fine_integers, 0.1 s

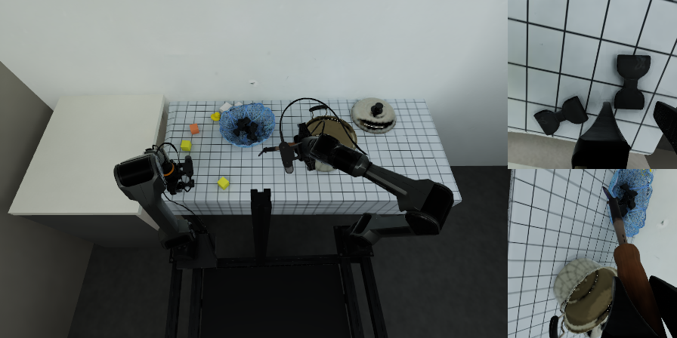R 257 -98 275, 56 16 -81, 78 22 59, 30. L 249 360 27, 1 -6 -100, -98 -17 0, 50. Camera -197 43 1008, 46 1 -89, -3 -100 -2
25704,-9822,27510,16217,21351,6993,2969,24869,36015,2655,23756,-19911,806,5011

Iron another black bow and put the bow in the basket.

25699,-9823,27511,16234,21354,7003,0,24878,35827,1670,23828,-19757,832,5134
